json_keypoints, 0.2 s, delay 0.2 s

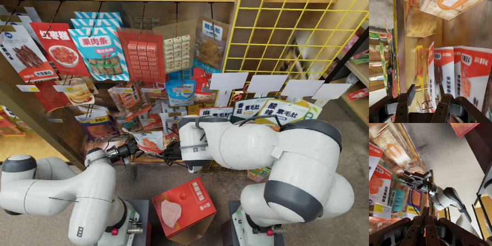R 260 115 710, 19 72 -66, -96 28 3, 1. L 433 234 475, 45 -89 0, 89 45 -3, 50. Camera -152 18 1682, 51 -1 -86, 0 -100 1
{"right": {"points": [236.7, 28.6, 789.2, 269.4, 112.5, 709.2, 249.6, 118.4, 710.0]}, "left": {"points": [379.6, 341.4, 475.0, 464.8, 249.9, 474.2, 401.9, 218.4, 476.2]}}

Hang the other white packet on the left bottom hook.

{"right": {"points": [232.5, 25.3, 791.8, 271.8, 106.1, 711.7, 252.6, 112.8, 711.6]}, "left": {"points": [388.6, 319.8, 454.6, 480.2, 234.8, 453.9, 420.5, 199.0, 454.1]}}
